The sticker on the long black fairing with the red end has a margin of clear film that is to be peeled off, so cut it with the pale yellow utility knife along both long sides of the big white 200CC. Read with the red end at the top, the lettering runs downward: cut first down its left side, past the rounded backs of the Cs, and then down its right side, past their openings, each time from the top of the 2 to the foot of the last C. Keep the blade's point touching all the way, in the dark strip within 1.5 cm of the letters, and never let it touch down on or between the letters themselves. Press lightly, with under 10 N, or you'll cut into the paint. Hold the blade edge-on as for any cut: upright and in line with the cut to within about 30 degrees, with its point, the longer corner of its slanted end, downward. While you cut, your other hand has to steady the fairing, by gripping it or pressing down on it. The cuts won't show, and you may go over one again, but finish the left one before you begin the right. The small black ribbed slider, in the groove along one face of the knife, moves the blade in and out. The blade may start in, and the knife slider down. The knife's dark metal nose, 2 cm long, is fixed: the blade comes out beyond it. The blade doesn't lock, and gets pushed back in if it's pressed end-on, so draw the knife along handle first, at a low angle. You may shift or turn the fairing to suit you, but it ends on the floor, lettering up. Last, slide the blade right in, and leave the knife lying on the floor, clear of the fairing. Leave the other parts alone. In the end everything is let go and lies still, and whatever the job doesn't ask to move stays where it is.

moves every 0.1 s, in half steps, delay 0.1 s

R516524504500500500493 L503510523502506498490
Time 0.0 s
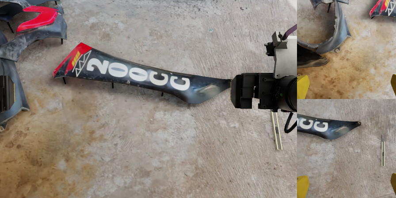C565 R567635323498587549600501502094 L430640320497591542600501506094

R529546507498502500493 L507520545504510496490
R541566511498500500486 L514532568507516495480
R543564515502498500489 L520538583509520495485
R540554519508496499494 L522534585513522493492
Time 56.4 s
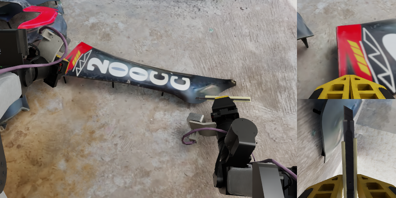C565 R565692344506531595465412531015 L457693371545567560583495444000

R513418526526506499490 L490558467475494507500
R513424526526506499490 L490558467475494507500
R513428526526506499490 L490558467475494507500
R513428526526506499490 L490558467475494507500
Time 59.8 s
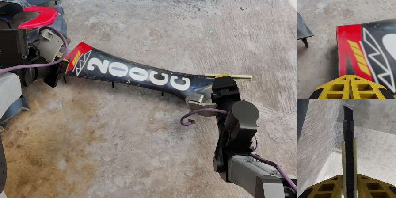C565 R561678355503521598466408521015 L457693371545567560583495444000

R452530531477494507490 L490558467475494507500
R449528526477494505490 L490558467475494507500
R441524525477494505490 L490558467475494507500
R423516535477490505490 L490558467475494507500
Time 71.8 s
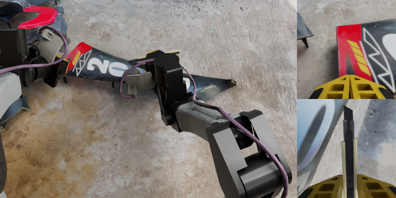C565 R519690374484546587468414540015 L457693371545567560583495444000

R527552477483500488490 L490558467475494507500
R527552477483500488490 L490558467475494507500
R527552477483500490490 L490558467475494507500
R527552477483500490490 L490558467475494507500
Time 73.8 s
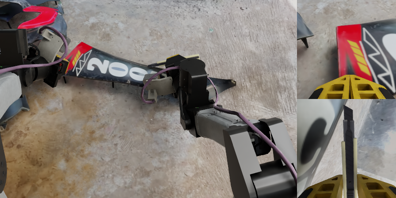C565 R533692372485546587467414540015 L457693371545567560583495444000

R516548480485498494490 L492556467475494507500
R516546480485498494490 L492556467475494507500
R519546478485498494490 L490556469475494507500
R521548476483498494490 L490558469475494507500
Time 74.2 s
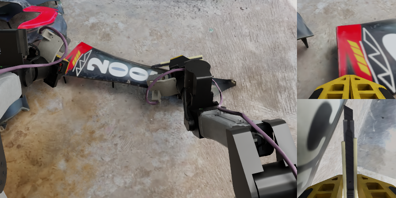C565 R536692371485546587468414540015 L457693371545567560583495444000

R523548478485500494490 L492558467475494507500
R521548478485500494490 L492556467475494507500
R521548478485498494490 L492558467475494507500
R523548478483498494490 L490556469475494507500
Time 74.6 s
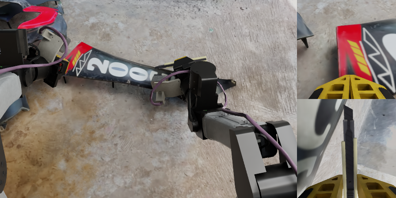C565 R538692370485546588468414539015 L457693371545567560583495444000

R519548478483498494490 L490558467475494507500
R519548478482500496490 L490556467475494507500
R519548476482500496490 L492556467475494507500
R521550476484500496490 L492556467475494507500
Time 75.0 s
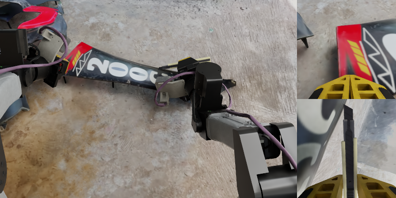C565 R541692370485546588468414539015 L457693371545567560583495444000

R521550476484500496490 L490558467475494507500
R521550478484500496490 L490558467475494507500
R521550478482500496490 L492556467475494507500
R521550476482500496490 L492556467475494507500
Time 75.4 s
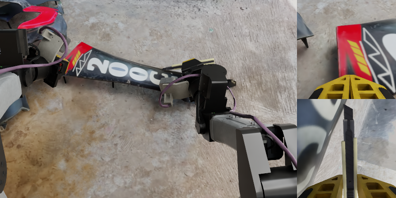C565 R544693370485545588469413539015 L457693371545567560583495444000

R519550478482500496490 L490558469475494507500
R517548476482500496490 L492558467475494507500
R519550476482500496490 L492556467475494507500
R521550476482500496490 L492556467475494507500
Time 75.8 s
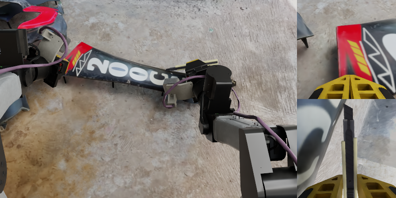C565 R547693369485545588469413539015 L457693371545567560583495444000

R521550476482500496490 L492558467475494507500
R521550476482500496490 L490556469475494505500
R521550476482502496490 L490556467475494505500
R521550476482502498490 L492556467475494507500
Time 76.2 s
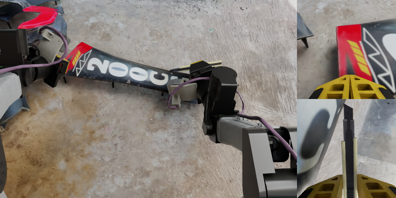C565 R550693368486545588470413539015 L457693371545567560583495444000

R517550476482502498490 L492558467475494507500
R519550476482502498490 L490558467475494505500
R519550476482502496490 L490556467475494505500
R521550474482502496490 L490558467475494507500
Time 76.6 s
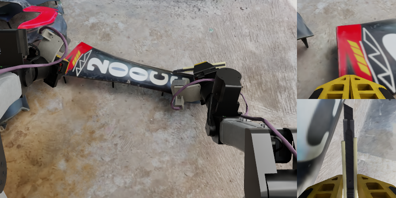C565 R552693368487545588471413540015 L457693371545567560583495444000

R521548474482502496490 L492556467475494507500
R521548474482502498490 L492558467475494505500
R519548476482502498490 L490556467475494505500
R519548476482502498490 L490558467475494507500
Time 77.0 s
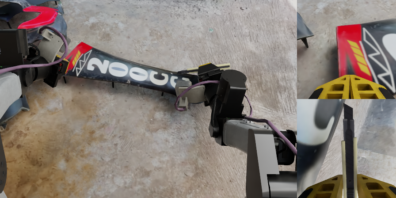C565 R555693367488545589471413540015 L457693371545567560583495444000

R517550476482502498490 L492558469475494507500
R521550474482504498490 L492556467475494505500
R521550474482504498490 L490556467475494507500
R521550474480504498490 L490556467475494507500
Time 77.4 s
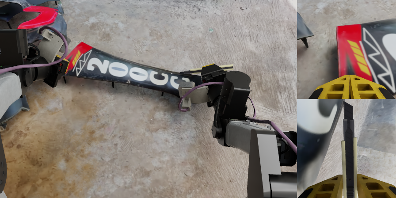C565 R557694366488544589472413540015 L457693371545567560583495444000

R521550474480504498490 L492556467475494505500
R521552474480504498490 L492556467475494505500
R521552474480504498490 L490558467475494507500
R521550474482504498490 L492558467475494507500
